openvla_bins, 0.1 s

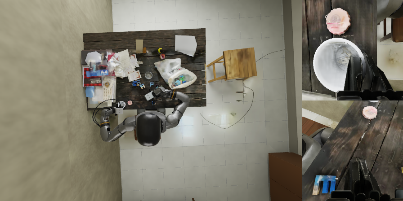R -39 -17 770, -62 34 70, -48 -88 0, 0. L -273 68 816, 48 -17 86, 1 98 19, 7. Camera 849, 0 0 -100

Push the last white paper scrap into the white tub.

128 128 128 128 128 128 0 129 128 128 128 128 128 0
